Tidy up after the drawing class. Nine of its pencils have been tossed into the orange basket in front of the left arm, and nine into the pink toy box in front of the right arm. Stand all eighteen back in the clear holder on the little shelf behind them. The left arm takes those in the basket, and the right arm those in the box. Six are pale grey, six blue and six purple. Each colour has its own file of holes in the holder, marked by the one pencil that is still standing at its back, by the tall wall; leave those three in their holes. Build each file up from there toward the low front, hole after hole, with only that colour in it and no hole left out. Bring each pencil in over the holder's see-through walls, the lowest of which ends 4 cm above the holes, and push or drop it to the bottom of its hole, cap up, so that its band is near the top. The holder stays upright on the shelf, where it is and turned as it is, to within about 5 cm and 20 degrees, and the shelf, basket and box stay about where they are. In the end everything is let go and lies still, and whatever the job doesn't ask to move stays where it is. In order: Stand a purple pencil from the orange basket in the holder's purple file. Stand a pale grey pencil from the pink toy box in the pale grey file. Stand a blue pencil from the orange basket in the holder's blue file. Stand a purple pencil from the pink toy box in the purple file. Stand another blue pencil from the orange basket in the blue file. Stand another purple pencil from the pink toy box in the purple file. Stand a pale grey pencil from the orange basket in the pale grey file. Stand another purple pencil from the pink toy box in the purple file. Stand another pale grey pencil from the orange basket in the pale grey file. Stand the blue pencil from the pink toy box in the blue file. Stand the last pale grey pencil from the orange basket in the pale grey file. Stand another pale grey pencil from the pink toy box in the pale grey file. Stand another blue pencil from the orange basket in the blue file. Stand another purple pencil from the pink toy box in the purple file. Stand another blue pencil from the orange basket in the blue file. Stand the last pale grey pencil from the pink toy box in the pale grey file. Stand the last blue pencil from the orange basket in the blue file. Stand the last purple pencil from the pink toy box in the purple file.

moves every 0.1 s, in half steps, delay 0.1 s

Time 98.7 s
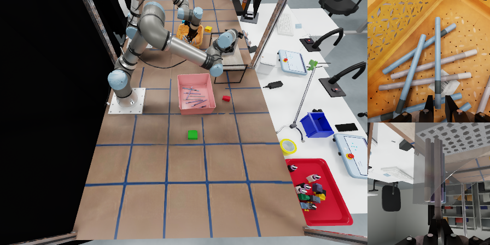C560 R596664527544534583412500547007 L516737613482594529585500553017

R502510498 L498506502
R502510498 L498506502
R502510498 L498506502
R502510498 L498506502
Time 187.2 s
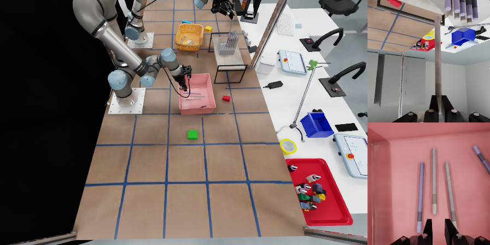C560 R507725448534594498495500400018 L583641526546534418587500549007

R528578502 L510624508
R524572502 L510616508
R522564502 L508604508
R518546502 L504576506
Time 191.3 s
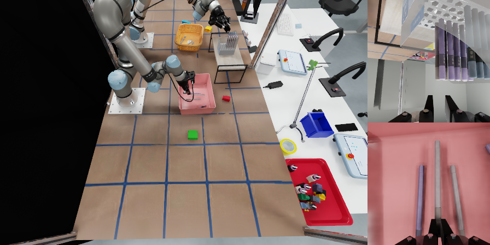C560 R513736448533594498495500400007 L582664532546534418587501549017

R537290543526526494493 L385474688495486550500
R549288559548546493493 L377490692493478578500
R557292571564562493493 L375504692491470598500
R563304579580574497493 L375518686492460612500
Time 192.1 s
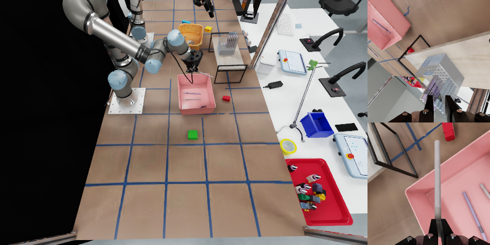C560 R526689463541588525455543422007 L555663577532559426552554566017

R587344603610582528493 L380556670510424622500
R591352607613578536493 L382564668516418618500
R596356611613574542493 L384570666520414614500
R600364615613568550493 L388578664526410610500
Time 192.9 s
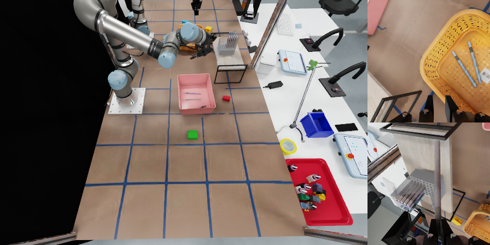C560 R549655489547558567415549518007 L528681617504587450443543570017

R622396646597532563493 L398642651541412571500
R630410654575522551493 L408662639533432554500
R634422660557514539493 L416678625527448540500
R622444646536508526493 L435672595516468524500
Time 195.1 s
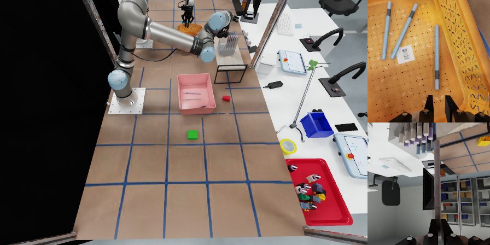C560 R581637526545533583412500548007 L509723645487594468407500538017

R504596502 L492556480
R506614502 L490568474
R508626502 L490576472
R506618500 L490570474
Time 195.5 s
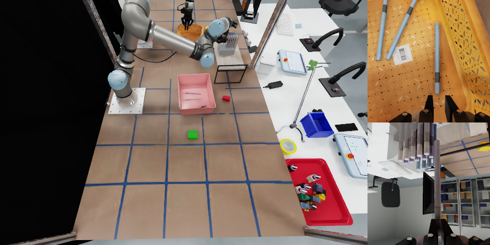C560 R581647526545533583412500547007 L508729643487594468407500537017

R504606500 L492562476
R502578500 L494546482
R500556500 L496532486
R500534500 L498520490
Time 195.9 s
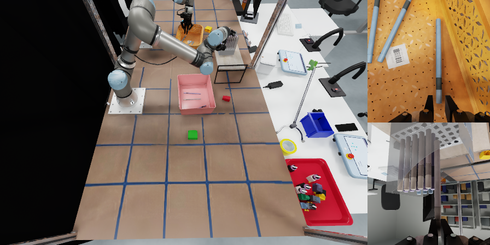C560 R582660526545533583412500547007 L507736641487594468407500537017

R500520500 L500510494
R500510500 L500506496
R500506500 L500502496
R500504500
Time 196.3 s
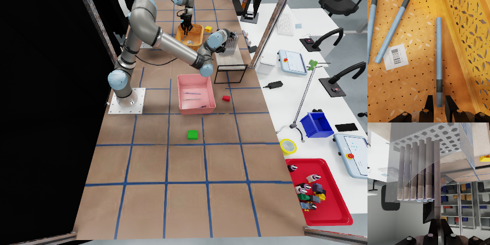C560 R582663526545533583412500547007 L506738640487594468407500538017

hold
hold
hold
hold
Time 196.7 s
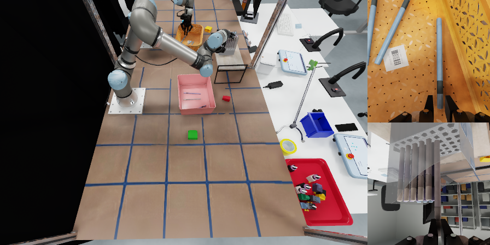C560 R582663526545533583412500548007 L506738640487594468407500538017

hold
R498500498 L500500500
R498502498 L500502498
R498502496
R500504496 L500504498
R500504498 L500506498
R500504498 L500506498
R500506498 L500508498
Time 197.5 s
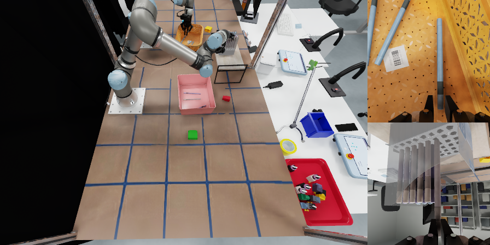C560 R582664526545534583412500547007 L506739639487594468407500538017

R500508498 L500508498
R500508498 L500508496
R502506498 L500508498
R502506498 L498508498
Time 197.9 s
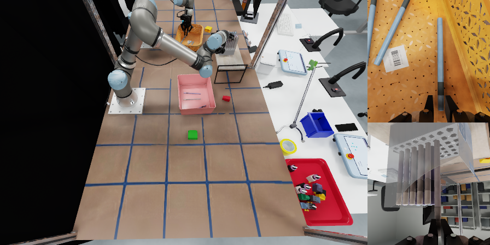C560 R581665526545533583412500547007 L506739639487594468407500538017

R502506498 L498508498
R502506498 L498508498
R500504498 L500506498
R500504498 L500506498
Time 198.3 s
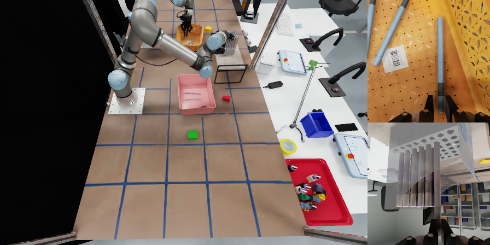C560 R582666526545533583412500547007 L506740639487594468407500538017

hold
hold
hold
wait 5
R500500500500500500514 L500498500500502500483
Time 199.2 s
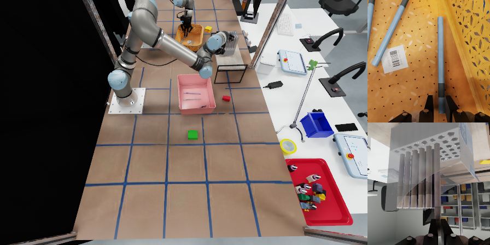C560 R582666526545533583412500547007 L506741639487594468407500538017

R500500500500500500511 L500498500500502500483
R500500500500500500511 L500498500500502500483
R500500500500500500511
R498496496500500500509 L500492502500500500493
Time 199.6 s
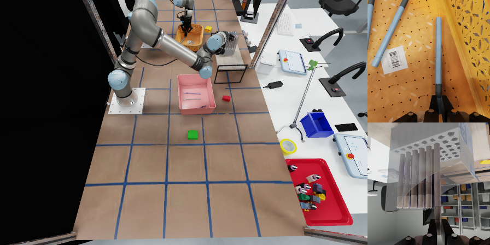C560 R582666526545533583412500547014 L506741638487594468408500538007

R496494492 L500488502500500500493
R484482472 L500456502500500500493
R471470454 L500424502
R443466423496500498500 L508372492500500498493
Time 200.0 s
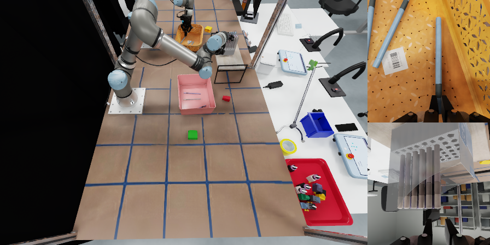C560 R581666525545533583412500547018 L506739638487594468408500539007

R419466397492498494500 L516330484500502496493
R394480379474494484500 L531298462494514486493
R376496370458488473500 L545280439486526476493
R370512372435478461500 L561280419477546458493
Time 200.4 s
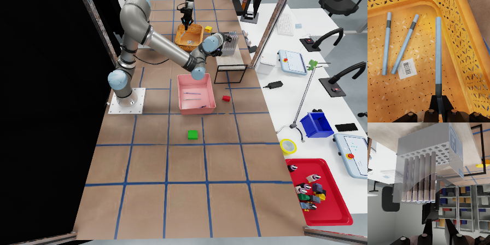C560 R573662513545536582412504547018 L508721637488594467409502540007

R368528378419470453500 L571286405469562442493
R370540386409460449500 L581300393467576426493
R372548392401452447500 L586312385467586414493
R375556398399444449500 L592324379471590402493
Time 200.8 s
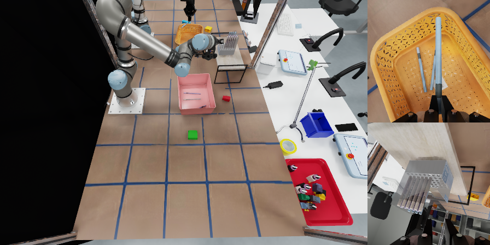C560 R558665498545552573411533531018 L516695626499591458423526559007

R377560402397438453500 L596334373475590396493
R379566404397430457500 L602342369480588390493
R379570406397426463500 L606348365486586386493
R381574408400420469500 L610356358492582380493
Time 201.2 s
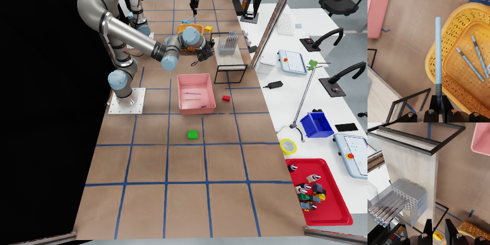C560 R543672486541571557418556490018 L528675611517582445468558575007

R383578410402418473500 L612362354498578378493
R385582414404412481500 L616370350504572374493
R387586416406410485500 L616378346508566372493
R391594417408408493500 L618388340514560372493
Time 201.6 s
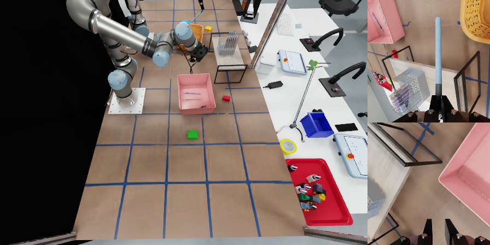C560 R529682475535586537436550442018 L542659594535567435525561576007

R393598419410406499500 L620394336518554370493
R393612421418410505500 L626402326520544380493
R393624421426414509500 L630408318520538388493
R401638429444432509500 L633422312517526414493
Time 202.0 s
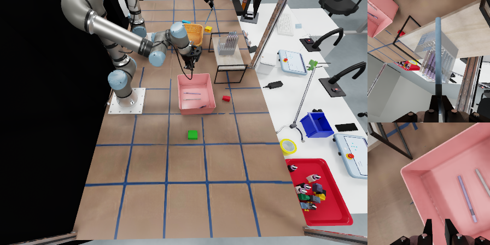C560 R516694465526595514466523409018 L558646575551549429567530568007

R409652435458448509500 L635434308513518434493
R431644451474468506500 L624454328507510458493
R448634465484480504500 L610470346504506476493
R468602476492490502500 L580484387502502488493
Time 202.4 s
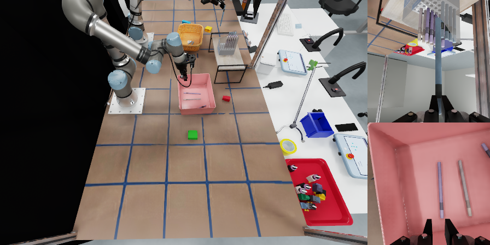C560 R506711458521598500489503401018 L574638553557537427578503563007

R480572486496496502500 L557492421
R490544492 L533498454
R494524496 L520500474
R498512498 L510500488
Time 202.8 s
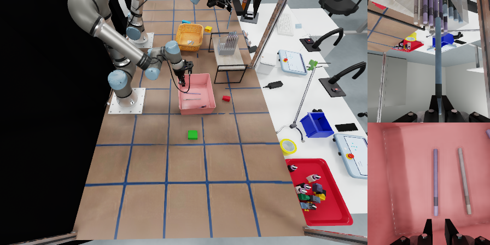C560 R503721456520598499491501400018 L582636542558535426578500562007

R498504498 L506500494
hold
hold
hold
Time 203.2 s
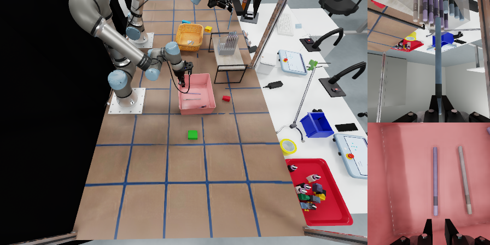C560 R502722455520598499491500400018 L583636541558535427578500562007

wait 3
R502502500 L500504500
R502504500 L500508500
R504516500 L500526500
R506528500 L500542500
R510546500 L500572500
R512562500 L502596500
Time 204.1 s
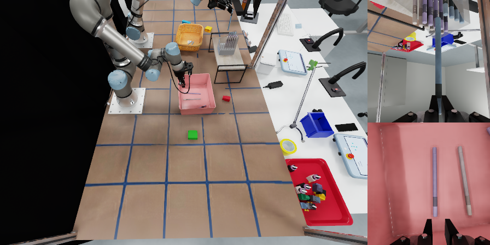C560 R503724455520598498491500400018 L583638541558535427578500562007

R514574500 L504616500
R516582500 L506626500
R514576500 L506618500
R514568500 L504606500
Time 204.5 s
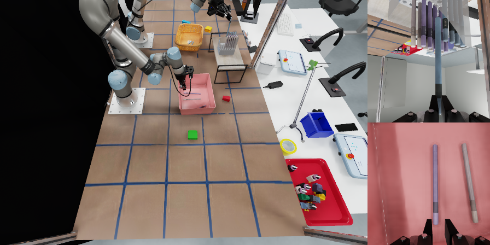C560 R505732455520598498491500400018 L584651541558535427578500562007

R510550500 L502578500
R506536500 L502556500
R504522502 L500534500
R502514502 L500520500
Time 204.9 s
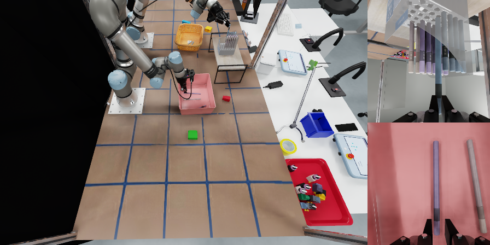C560 R506738455520598498491500400018 L584661541558535427578500562007

R500508502 L500512500
R500506502 L498506500
L498504500
hold
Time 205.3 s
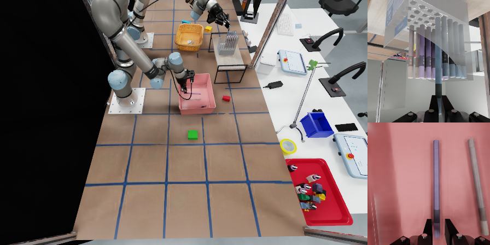C560 R506739455520598498491500400018 L584663541558535427578500562007

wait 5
L500500500
R500502500 L502502498
hold
R500504500 L500504498
R500506500 L500506498
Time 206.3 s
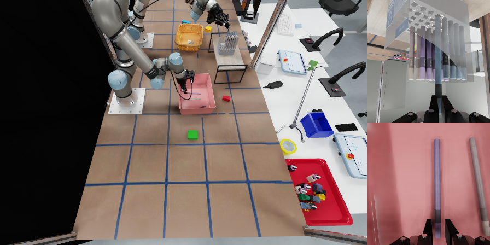C560 R506740455520598498491500400018 L584663541558535427578500562007

R500506500 L500508500
R502506500 L500510500
R502506500 L500510500
R502508500 L500510500
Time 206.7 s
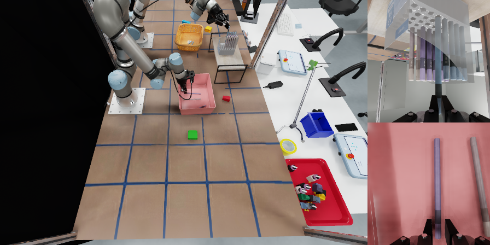C560 R506741455520598498491500400018 L584664541558535427578500562007

R502506500 L502510500
R502506500 L502510500
R502506500 L502510500
R502506500 L500510500
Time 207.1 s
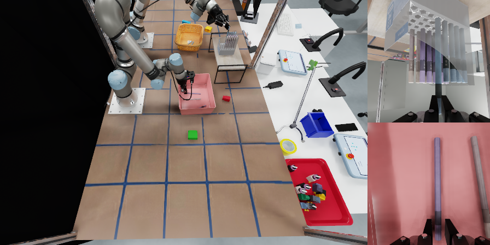C560 R506741455520598498491500400018 L584665541558535427578500562007

R502504500 L500508500
L500506500
L500504500
hold
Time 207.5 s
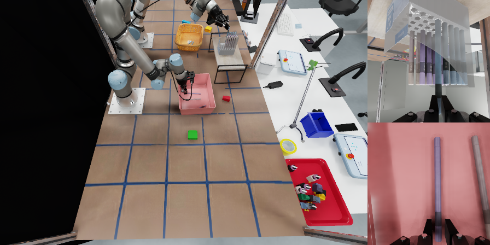C560 R507742455520598498491500400018 L584666541558535427578500562007

hold
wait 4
R500500500500500500482 L500500500500500500514
R498500500500500500482 L500500500500500500510
R498500500500500500482 L500500500500500500510
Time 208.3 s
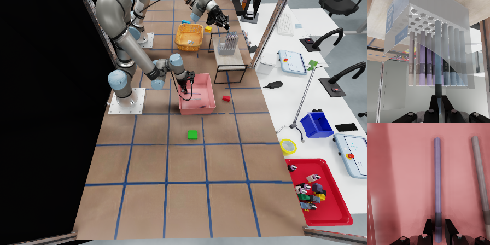C560 R507742455520598498491500400018 L584666541558535427578500562007

L500500500500500500510
R498494500500500500489 L498498502
R498490500500500500493 L496496506
R500460500500500500493 L482484520
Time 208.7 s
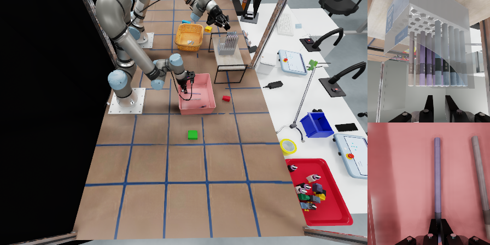C560 R507742455520598498491500400007 L584666541558535427578500562017

R500432500500500500493 L468472536
R508382506 L439468563502502498500
R514342514502502498493 L415468583504502498500
R528310530514514496493 L389482596520506496500
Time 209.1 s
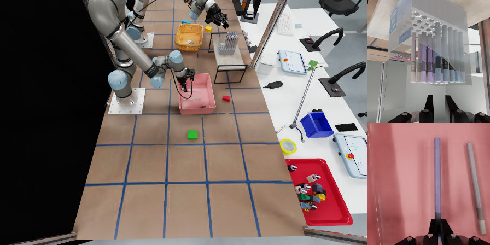C560 R507734455520598499491500400007 L580664544558535427579500562017

R541292543524526492493 L371494604534510494500
R553290557544546489493 L363512602554516491500
R561296569560564489493 L361526598570524489500
R571308577576578493493 L363540594582530489500
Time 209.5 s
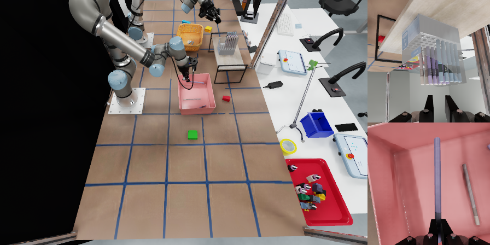C560 R512711460523597505482510402007 L566663556556543429581490558017

R577318581588586497493 L365548590590538489500
R583328587596590503493 L367556586594544491500
R587334591602590509493 L369562582594550495500
R593342595606588519493 L371568580592556499500
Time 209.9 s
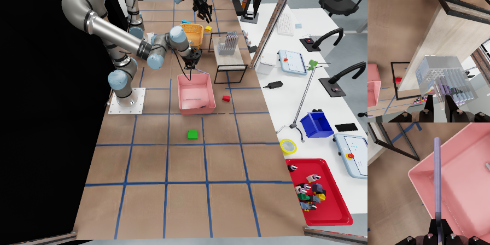C560 R521689470531590529451541423007 L551668567550564442586468539017

R597346599608584525493 L373572578592560503500
R601354603612578534493 L373576574588564507500
R605360605613572540493 L375578572586566509500
R610366609615564546493 L379584570582570515500
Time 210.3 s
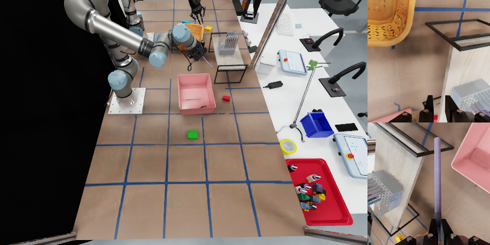C560 R532671482539574554427561470007 L536677577538583460592460504017

R612372612617558552493 L381586568580572519500
R616380616617550558493 L385594566576574523500
R618386622617542562493 L389598564572574527500
R624394632607532561493 L391610562562568529500
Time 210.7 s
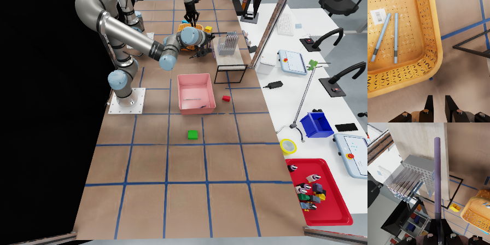C560 R546655496544551574414547519007 L522688585523596482589472465017

R632400640601524559493 L393622559554562529500
R642414652581516549493 L403634553540548523500
R650424662565510539493 L413644547530536518500
R642444654546504529493 L434634535518522512500
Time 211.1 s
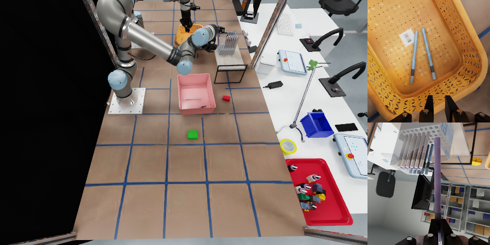C560 R561644510545530584411516542007 L509703592509600501579493439017

R626464640528502518493 L452622525510514506500
R591482603516500510493 L470592514506508504500
R563492571508500506493 L482566510
R539498541 L492540506
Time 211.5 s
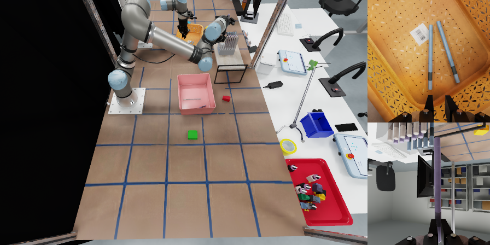C560 R576638527543521588410501544007 L503717595506600506574500433017

R522500522 L496522504
R512500512 L498510502
R506500506 L500504502
R504500502
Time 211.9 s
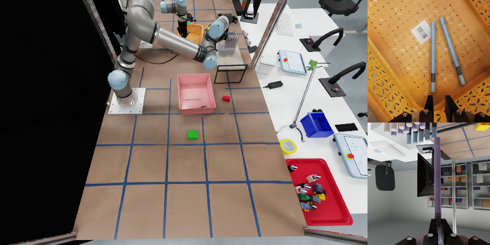C560 R580638531543520588410499544007 L502721595505600507574501432017

hold
hold
hold
hold
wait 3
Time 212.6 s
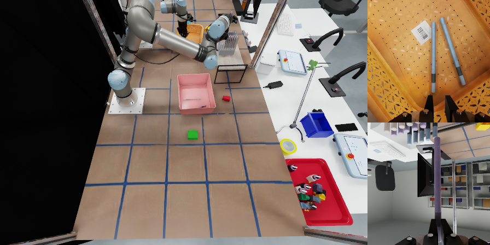C560 R580638531543520588410499544007 L502721596505600507573501432017

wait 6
R500504500 L500502500
R500508500 L500504500
R500526500 L500516502
R498544500 L502528502
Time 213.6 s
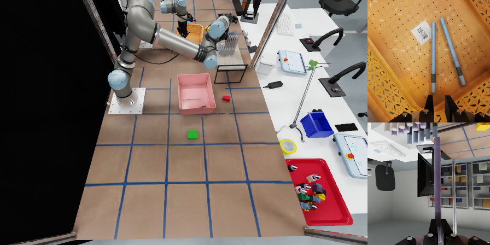C560 R580638531543520588410499544007 L502721596506600507573501432017

R502574498 L500548504
R504600498 L502564506
R508618496 L502576506
R510630494 L502584506
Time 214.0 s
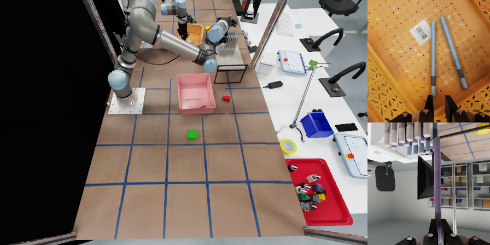C560 R580645531543520588410500544007 L502726596506600507574500432017

R510620494 L502578506
R508610496 L502570504
R504582496 L500552504
R502560498 L500538502
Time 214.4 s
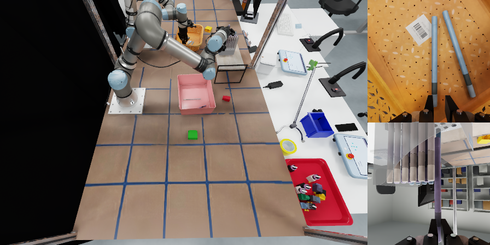C560 R581659530543520588410500544007 L503735597506600507574501432017

R502538498 L498524502
R502524500 L498514500
R502514500 L498510500
R500510500 L498506500
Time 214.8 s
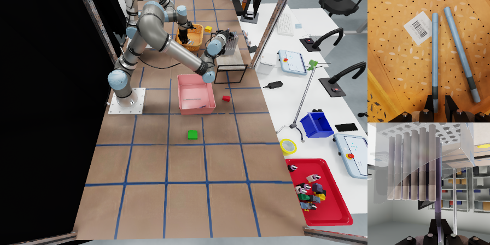C560 R581664530543520588410500544007 L503738597506600507574501432017

R500508500 L498504500
R500506500
R500504500
hold
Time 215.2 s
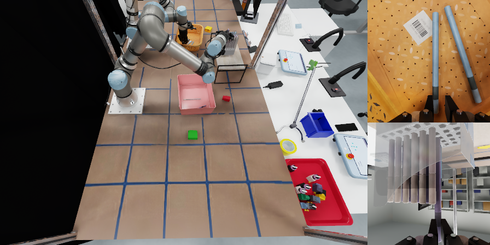C560 R581664530543520588410499544007 L503739597506600507574501432017

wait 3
R500500500 L500502500
R502502502
R502502502
R502504502 L500504500
R502506500 L500506500
R500506500 L500506500
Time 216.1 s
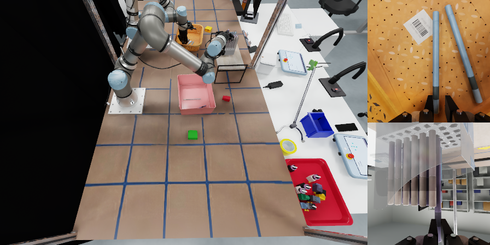C560 R582665530543520588410499544007 L503739597505600507573501432017

R500506500 L500508502
R500508500 L500508502
R500508502 L500508502
R500508502 L500506500
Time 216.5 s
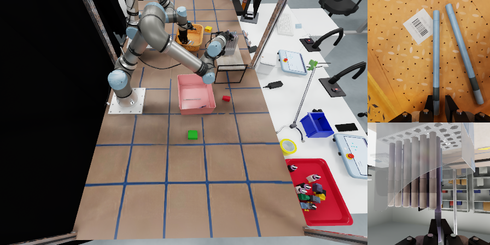C560 R582666530543520588410499544007 L503740597506600507574501432017

R500508502 L502506500
R500508502 L502506500
R500508502 L500506500
R500506502 L500504500
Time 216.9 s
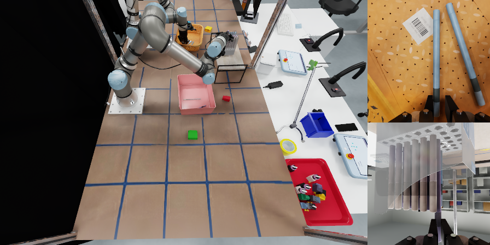C560 R582667530543520588410499544007 L503741597505600507574501432017

hold
hold
hold
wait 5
R500498498500500498514 L500500500500498500483
